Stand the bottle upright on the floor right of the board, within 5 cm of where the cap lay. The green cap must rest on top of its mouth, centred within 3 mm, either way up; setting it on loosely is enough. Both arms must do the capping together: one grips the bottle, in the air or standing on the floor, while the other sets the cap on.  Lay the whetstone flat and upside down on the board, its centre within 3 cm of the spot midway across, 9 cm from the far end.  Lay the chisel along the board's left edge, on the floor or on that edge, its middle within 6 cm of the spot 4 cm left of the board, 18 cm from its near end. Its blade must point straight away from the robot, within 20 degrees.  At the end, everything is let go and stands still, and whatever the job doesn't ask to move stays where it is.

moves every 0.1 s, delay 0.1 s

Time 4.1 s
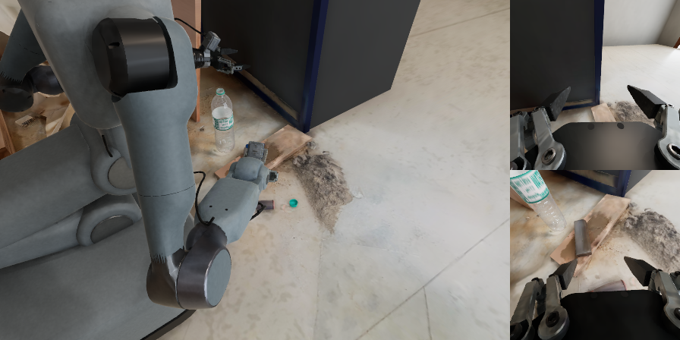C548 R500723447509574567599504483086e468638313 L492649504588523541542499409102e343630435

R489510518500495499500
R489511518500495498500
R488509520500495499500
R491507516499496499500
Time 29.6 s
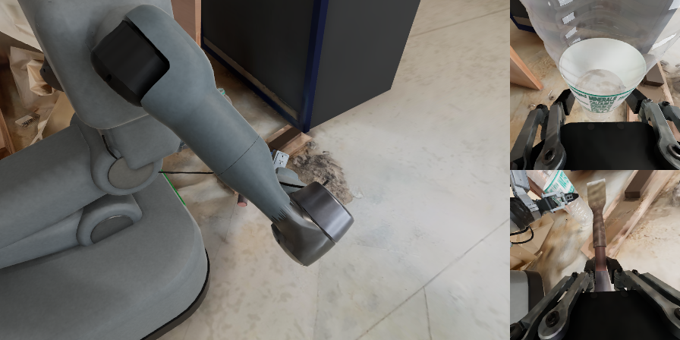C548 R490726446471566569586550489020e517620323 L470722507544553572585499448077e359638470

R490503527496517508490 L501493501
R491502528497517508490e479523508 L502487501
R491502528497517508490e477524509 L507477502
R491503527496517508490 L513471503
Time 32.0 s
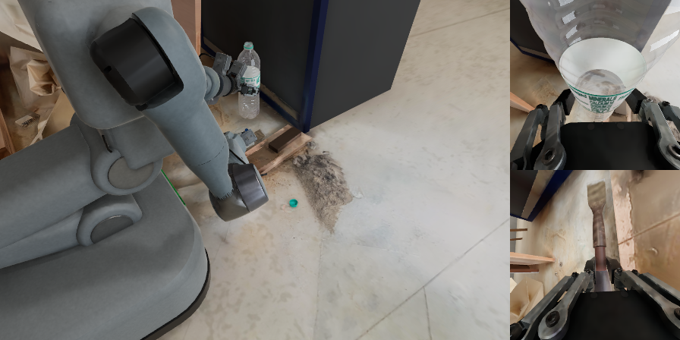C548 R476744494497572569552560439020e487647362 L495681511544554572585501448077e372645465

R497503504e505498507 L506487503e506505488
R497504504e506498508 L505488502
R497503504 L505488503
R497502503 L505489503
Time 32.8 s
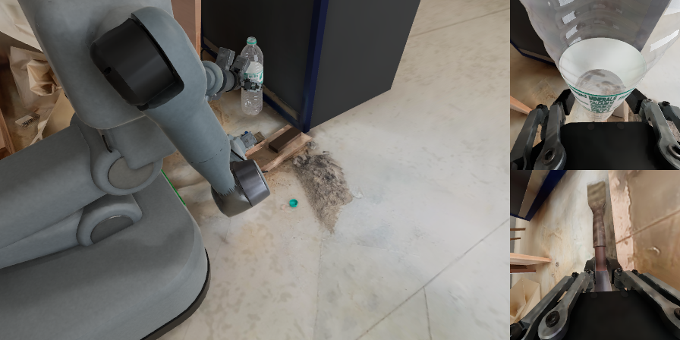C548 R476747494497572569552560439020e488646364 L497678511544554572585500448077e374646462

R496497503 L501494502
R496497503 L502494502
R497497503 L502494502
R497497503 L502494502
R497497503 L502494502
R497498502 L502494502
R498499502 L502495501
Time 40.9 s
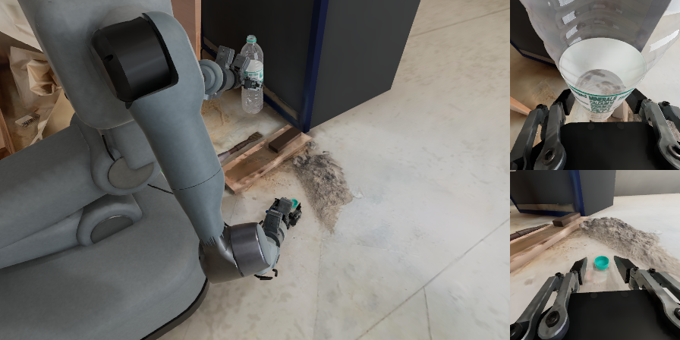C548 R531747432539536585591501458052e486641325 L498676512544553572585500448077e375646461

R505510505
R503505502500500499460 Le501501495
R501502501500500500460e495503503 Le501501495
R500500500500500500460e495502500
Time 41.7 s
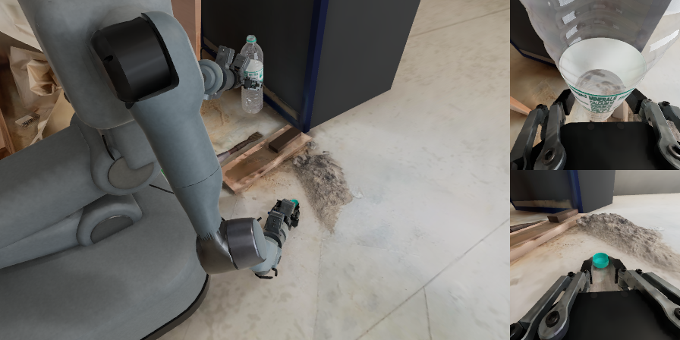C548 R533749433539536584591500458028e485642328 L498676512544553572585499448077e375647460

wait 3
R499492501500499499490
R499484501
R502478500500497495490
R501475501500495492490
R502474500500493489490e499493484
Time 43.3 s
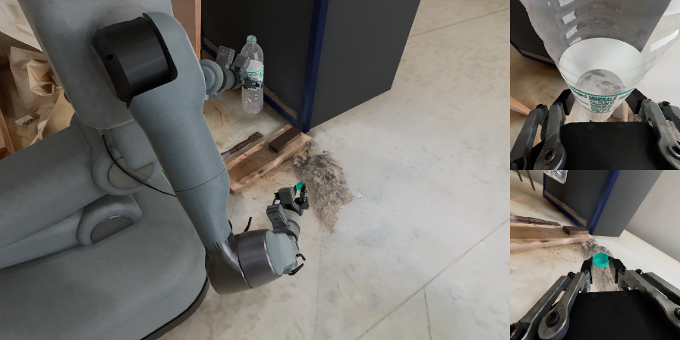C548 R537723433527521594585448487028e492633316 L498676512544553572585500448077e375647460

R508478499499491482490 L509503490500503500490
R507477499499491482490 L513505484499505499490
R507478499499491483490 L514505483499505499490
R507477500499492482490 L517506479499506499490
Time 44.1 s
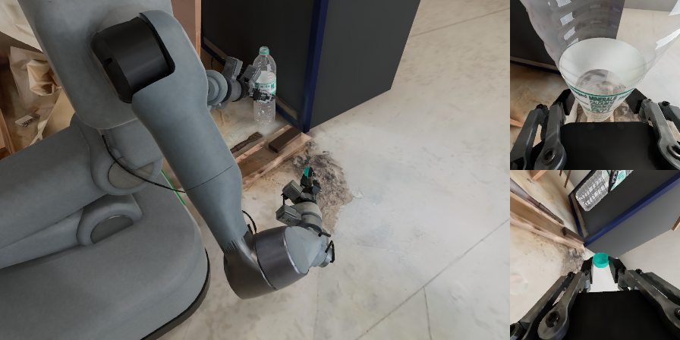C548 R541704433511510599547412504028e500626311 L511681496557553563576497435077e379648461

R506474501503495481490e515487497 L523507472499508498490
R505473501503495481490e516487498 L523508473499508498490e512501508
R503475502503494481490 L523508473499508499490e513501509
R503475501503494481490 L522508474500509499490
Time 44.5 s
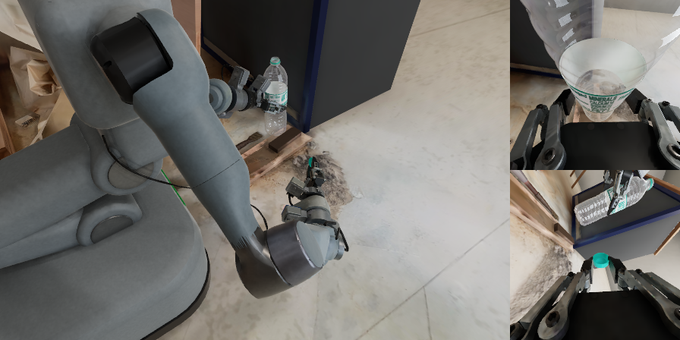C548 R542694434506503600521402502028e505622311 L521683485565552556567495426077e383648462

R505475501503495481490 L521508474500509499490
R505475501503495481490 L519508474499510498490
R504474502503494482490 L519506475499511498490
R505474501503494481490 L515506478499511498490
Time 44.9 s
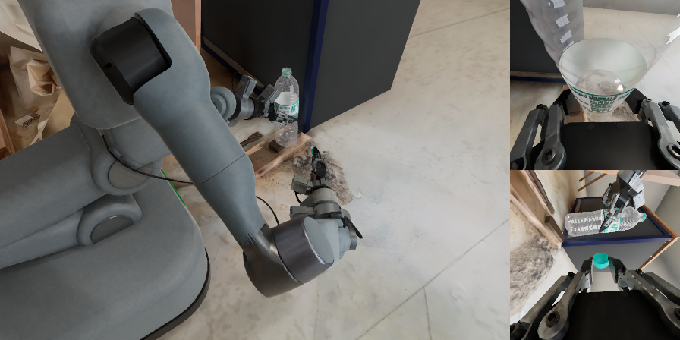C548 R543683435498498600494400498028e508618310 L529686474574551545555492417077e386648465

R506474501503495481490 L514506479499512498490
R505474501503495481490 L513506479499513498490e502494521
R505473502503494481490 L512506480499514498490
R506473502503495481490 L511505481499514498490
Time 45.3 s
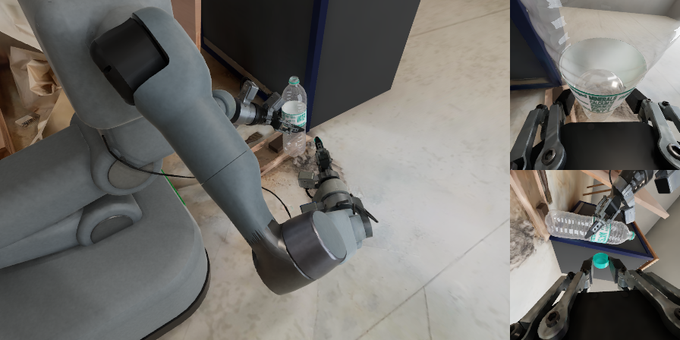C548 R544674435488496599467406492028e512614309 L535688465582549529538490408077e387646472

R507473502504495481490 L510505482499514498490
R505475501504495481490 L511504481499514497490
R506476501505496481490 L511504482499514497490
R505478500506496481490 L511505482499514498490
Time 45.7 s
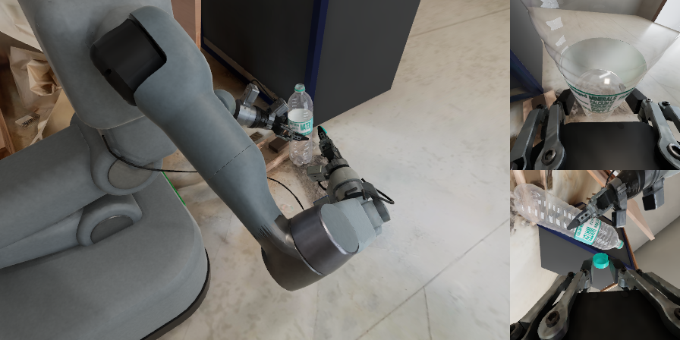C548 R546664436480494598444419483028e515611310 L539690456588546510517487402077e389644479

R505480501506496481490 L511505483499514498490
R506483501506497481490 L511505482499514497490
R506483500507498481490 L511505482499514497490
R505484500508498482490 L511506483499514498490
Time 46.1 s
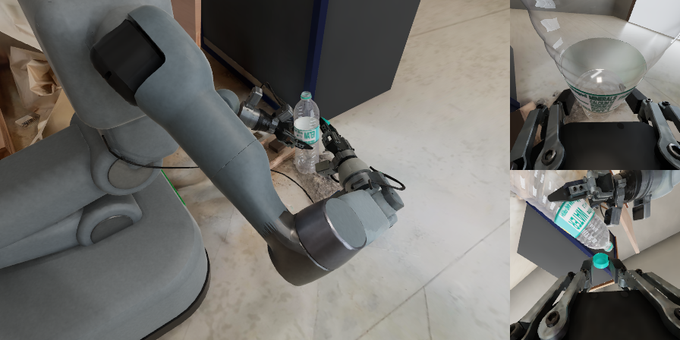C548 R546656436472491596425440473028e517610311 L544692447590543490496485401077e392642485

R505484501508497482490 L511505484499514498490e514498506
R505485502508497482490 L511504484499514497490e515498505
R506484502508498482490 L512504483498513497490
R503489504507499482490 L513503485499512497490
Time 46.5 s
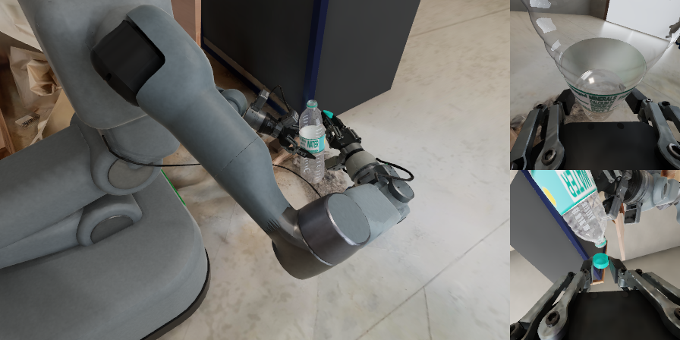C548 R547650437465488593414465463028e518610313 L548694439587540470474484405077e398640488

R502492505506499484490 L511503487499510498490
R501495505504499489490 L507502492499507499490
R502497505504500491490 L506501493499506499490
R501499504504501492490 L506500492499505499490
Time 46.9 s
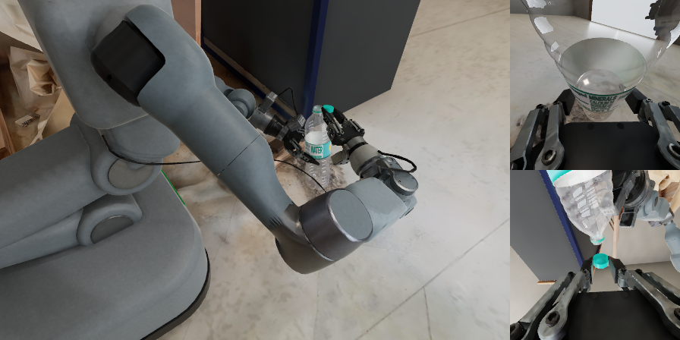C548 R547648439462488592410484460028e519611315 L550696435583538459462485409077e405640489

R500500504503501493490 L506499493499504498490
R501500503502501494490 L505499494499504498490
R500500504502500495490e495509503 L504500495499504499490
R499501505502500495490e494511504 L505499495499504499490
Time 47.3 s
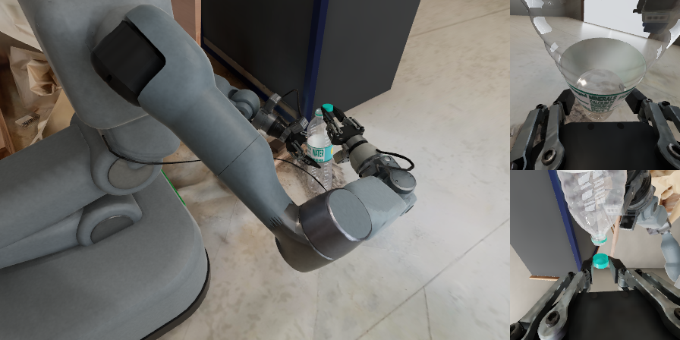C548 R546648440461489591408494460028e519612316 L552697432581537454456485412077e408639490

R500501505503501495490 L505498494498504499490
R501501503502502496490 L504498496
R501501501 L503498499
L502497499
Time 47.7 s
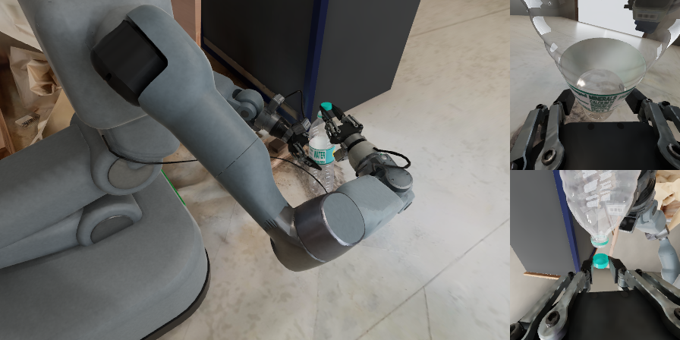C548 R546649442462488592408500461028e518615317 L553697431579536450453485413077e411639490

L502497499
L502496499
L501498499
L501498500
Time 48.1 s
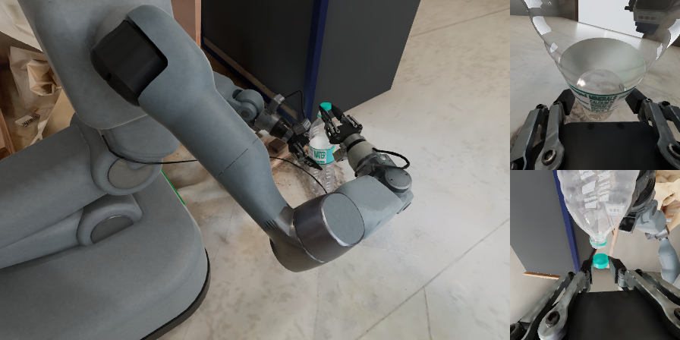C548 R546649441462488592408500462028e518615317 L553697430579536450453484413077e411639490

L501498500
L501498500
L501498500
L501498500
L501498500
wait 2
R500502503
R499504505
R498506506
R498507507
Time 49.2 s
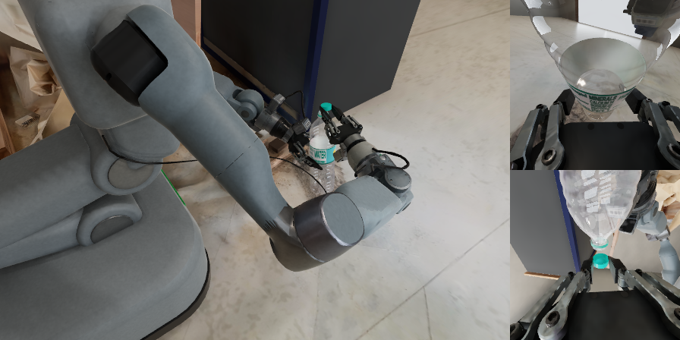C548 R546650442462488592408500462028e517616318 L553696430579536450453484413077e411639490

R498509506e495512509
R498509505e494513509
R499505503
R500505501
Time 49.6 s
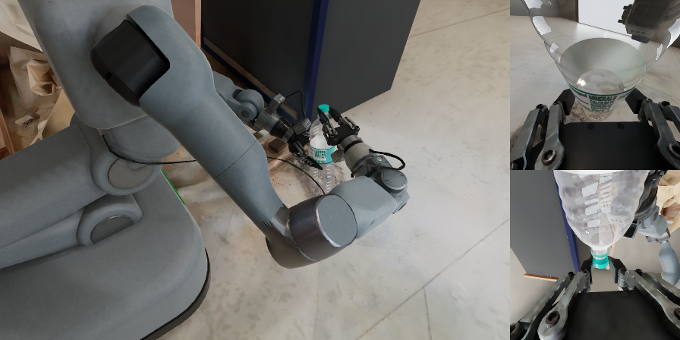C548 R545653444462488592408500462028e516619320 L553696430579535450453484413077e411639490

R500506500
R500505501
R500505500
R500506499e495508505
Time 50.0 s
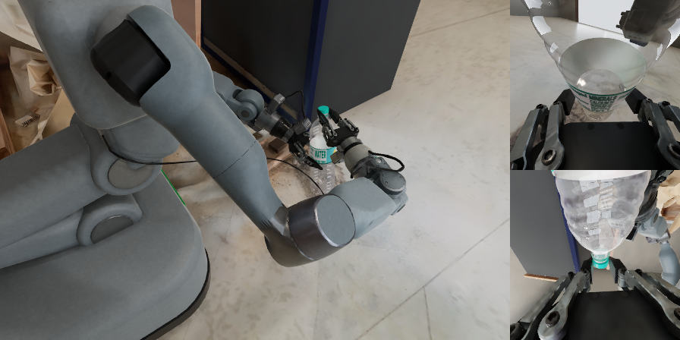C548 R545654444462488592408500462028e515620321 L553696430579535450453484413077e411639489

R501506499e494509505
R501505499
R500504499
R500504499
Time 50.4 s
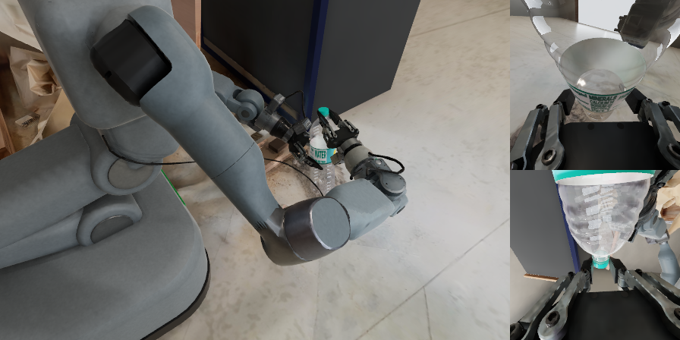C548 R546655444462487591408501461028e514622322 L553696430579535450453484413077e411639489

R500504499
R500504499
R500504499
R500504499
R500504499
R500503500
R500503500
R499503499499500501526
R499503499499500501526
R500502499499500500522
R500500500500499500507
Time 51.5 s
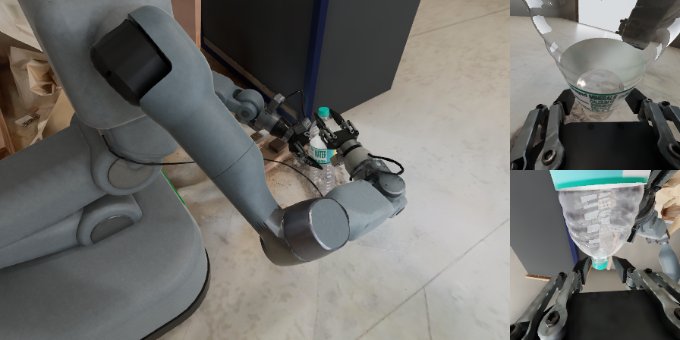C548 R546656444462488592408500462052e514622322 L553696430579535450453484413077e411639490

R501498496
R503496493
R503496489
R504496487499500500500
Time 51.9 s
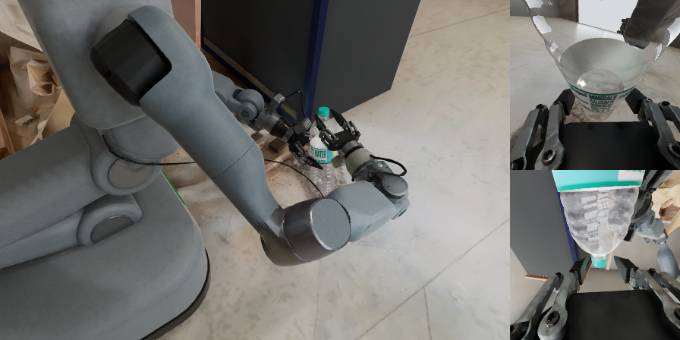C548 R547655441461488591408500461053e514621321 L553696430579535450453484413077e410639489

R502497486 L495505499502497501490
R501497485499500499500e495497489 L491510500503494502490
R498501482497500499500e493496485 L484515497504492503490
R497502479496500499500 L482517496505490504490
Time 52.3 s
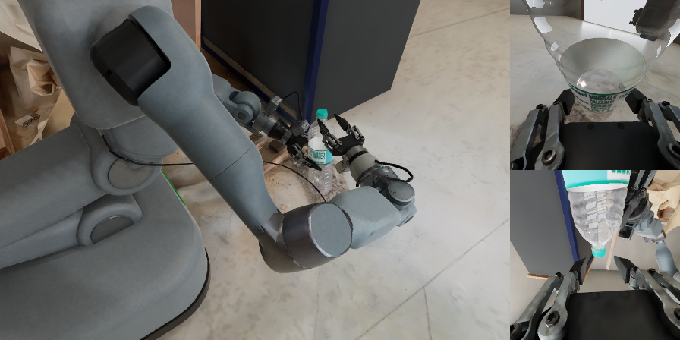C548 R547655434461491592408499461053e513619316 L551700432582539459461487409077e407640487

R495504479495500499500 L479520494505488504490
R493507479495500499500 L476522493505487504490
R490510479494500499500 L475524493506487505490
R489511480494499499500 L477523492506487505490
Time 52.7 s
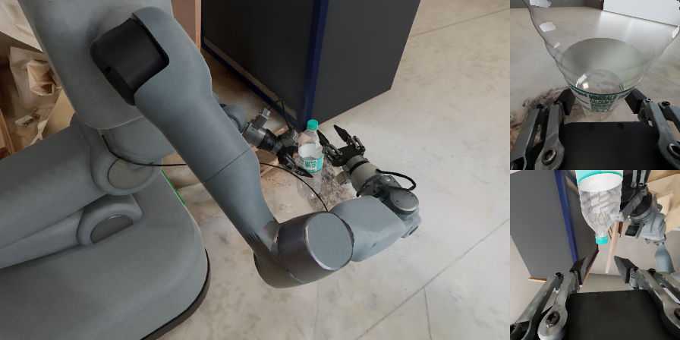C548 R545659425462499593407498462053e511615309 L542709433586548480481494402077e399644482

R492506488496499500500 L487512492503493502490
R492505491497500500500 L489512491501495502490
R492507491497500500500 L491514498503494502490
R492507490497499499500 L490516496502495502490
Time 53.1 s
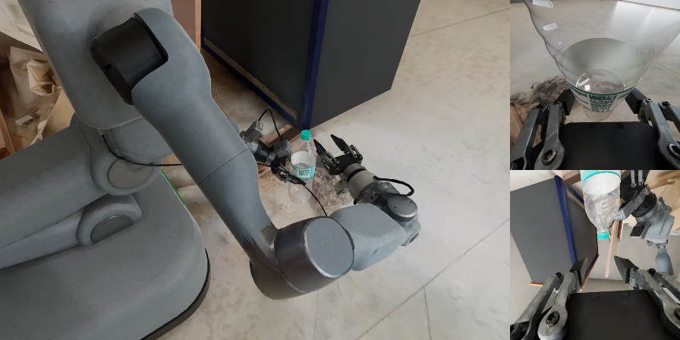C548 R543662420462505592407496462053e510611304 L538714432586551492492497400077e396646475

R493506492497499499500 L492515496502497502490
R494505493e494499494 L494512497502498501490
R494505494498500500500e493501495 L496510496501498500490
R495502496 L496509497
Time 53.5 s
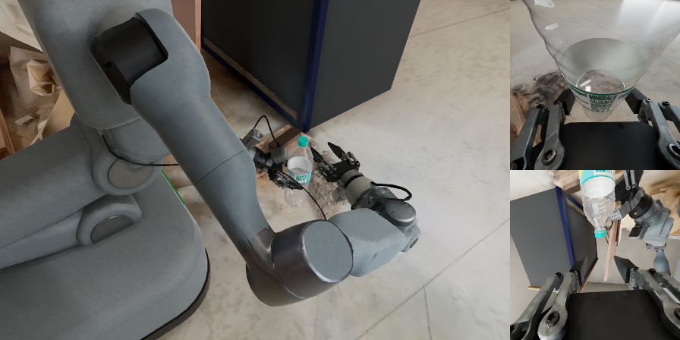C548 R541664417462508592408496462053e508609301 L536719432585552497497499400077e395647472

R496501497498500500500 L497508497
R497502496 L498506497
R496502495498499500500 L499506496
R496503495 L499506496
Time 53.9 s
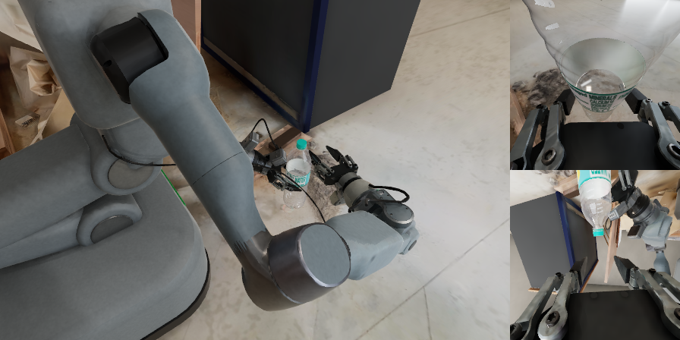C548 R540665415462511592408495462053e507608300 L536721432585552497498499400077e395648471

R498501498 L499505496
R498501500 L499502497
L499500496
L500500496
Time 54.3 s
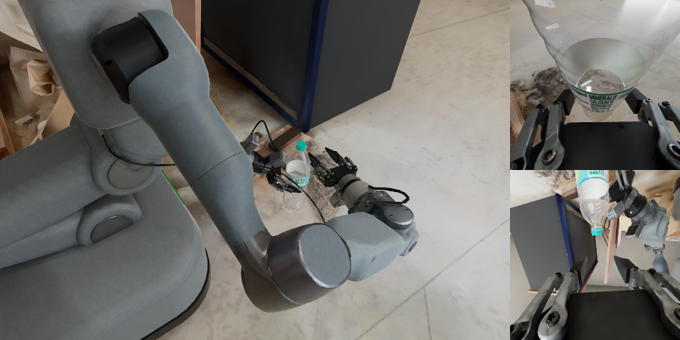C548 R539666414461511592408495462053e507608300 L535722432585553497497499400077e396648470

L500500496
L500500496
L499500496
L499500496
L500500497
L500500497
L500500497501500501526
L499500498501500501526
L500499498500500500523
L497504500500500501508
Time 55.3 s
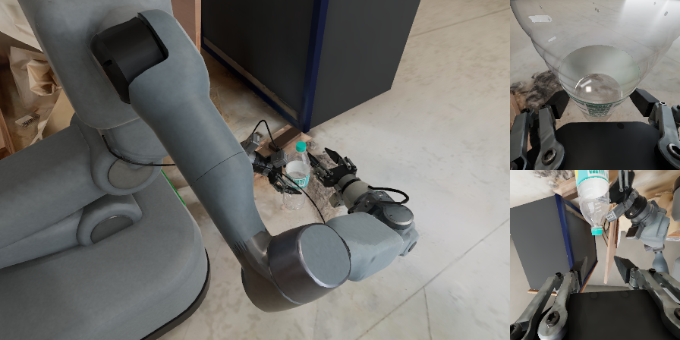C548 R539666414461511592408495462053e507608300 L536721431585552497497499400100e395648470

L488501501
L480496501
L471491501
L467487500
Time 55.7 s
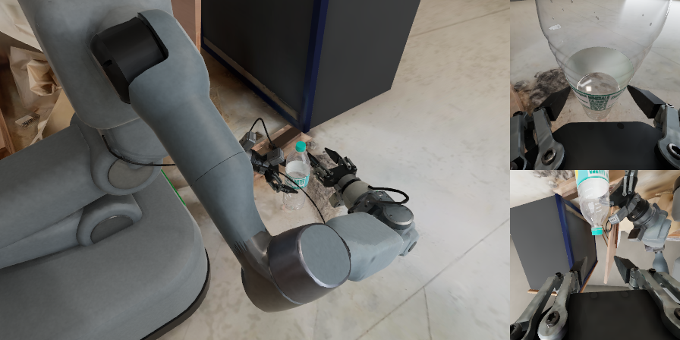C548 R539666414461511592408495462053e507608300 L531718431585552498498499400101e390647472

L465485500
L465485499
L470487498
L474490498
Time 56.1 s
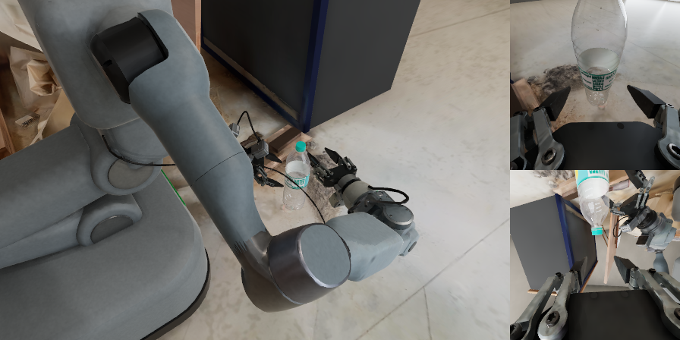C548 R539666414461511592408495462053e507608300 L519710432585552498498499400101e381644476

L484497498
L491503499
L495505499
L495505499
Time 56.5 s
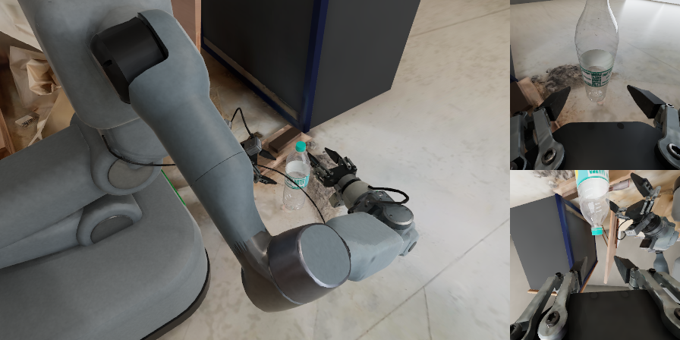C548 R539666414461511592408495462053e507608300 L516708432585552498498499400101e377642477

L495506500
L495506500
L495506500
L495506500
L495506500
L495505499
L497504500
L498503500
L499502500
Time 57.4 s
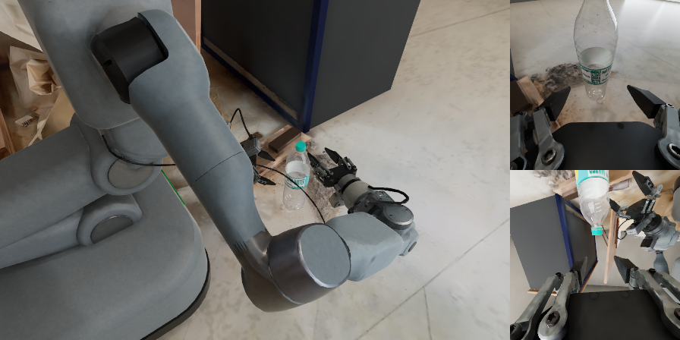C548 R539666414461511592408495462053e507608300 L516709431585553497498499400101e376642477

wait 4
L496505507500497501500
L493508514500493503500
L489513522500489505494
L489513525499487505494
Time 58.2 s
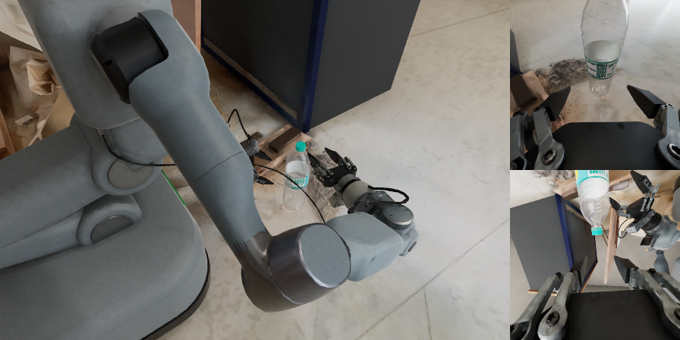C548 R539666414461511592408495462053e507608300 L513712437583556505506500400100e375642475

L487515528499485506490
L486517530500484506493
L490512521500489504495
L489513522499489505493
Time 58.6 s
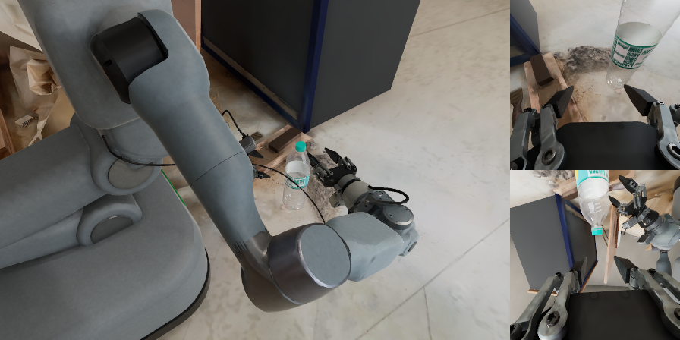C548 R539666414461511592408495462053e507608300 L507718447576562520525501403091e373644469

L487515528499486506494
L490512523499488504500e496504481
L488512522499488504493e497504480
L485514528499485505494
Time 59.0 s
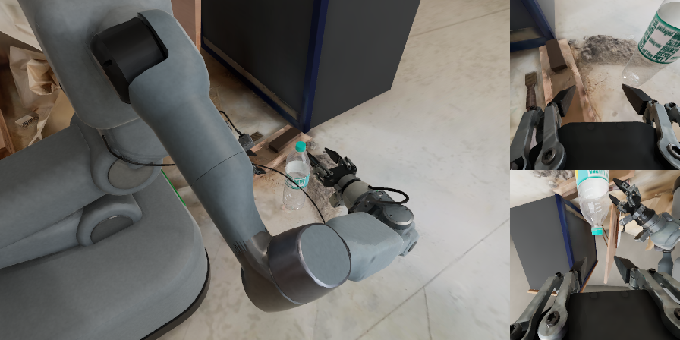C548 R539666414461511592408495462053e507608300 L502723456567567532541502409084e372645464

L488512523500488505495
L487508523500488504492
L482505527499486503493
L484504524499488502495
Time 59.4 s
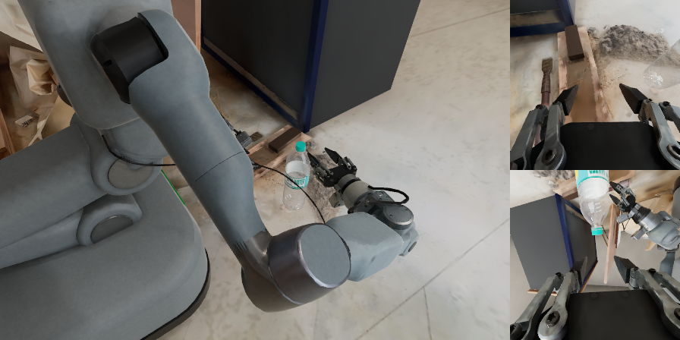C548 R539666414461511592408495462053e507608300 L497727465557571542555505417076e371646459

L482499523499488501490
L479495525498487500491
L479494526499487500494
L479491526499487499490
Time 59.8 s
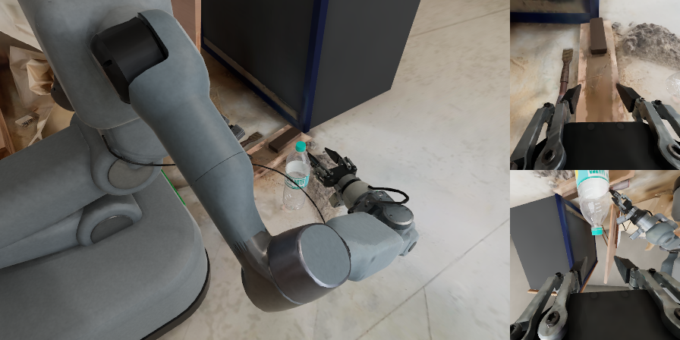C548 R539666414461511592408495462053e507608300 L488727476546573551570505429065e368645455

L477490525499487498491
L475488526499487498493
L483492518499492499500
L484491518499492498491
